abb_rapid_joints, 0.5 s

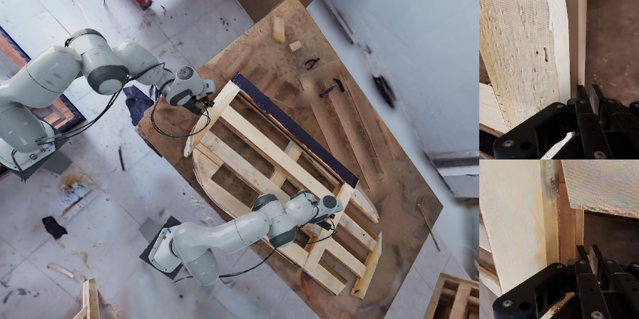R joints -22 58 -29 -78 -3 162 -29, 604 -997 95, 16 -59 -79, 2 80 -60, 9. L joints -11 51 -26 -99 -8 175 -16, 638 -67 44, 28 -49 -82, 5 87 -50, 10. Camera -12 8 1405, 36 -26 -90, 55 -72 43
T_ROB_R: MoveAbsJ [-21.9,58.3,-28.7,-77.9,-3.3,161.6,-29.3], vmax, fine, tool0;
T_ROB_R: g_MoveTo 8.9;
T_ROB_L: MoveAbsJ [-11.1,50.9,-25.8,-98.8,-8.0,175.0,-15.6], vmax, fine, tool0;
T_ROB_L: g_MoveTo 9.6;

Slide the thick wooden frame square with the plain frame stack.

T_ROB_R: MoveAbsJ [-22.3,59.5,-29.1,-76.4,-3.1,162.0,-29.2], vmax, fine, tool0;
T_ROB_R: g_MoveTo 8.4;
T_ROB_L: MoveAbsJ [-12.2,51.3,-25.4,-97.5,-8.0,174.7,-16.2], vmax, fine, tool0;
T_ROB_L: g_MoveTo 9.2;
